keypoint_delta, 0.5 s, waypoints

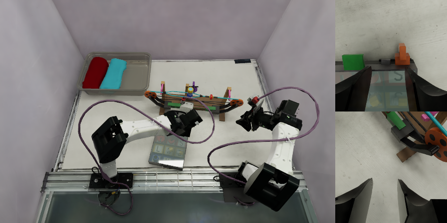R 319 768 408, -61 50 61, 71 1 71, 34. L 48 861 399, 11 82 56, 97 3 -24, 45. Camera 944, -2 86 51, 100 2 0

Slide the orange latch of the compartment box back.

R500500500504500504497500497 L524490502509496501500501501
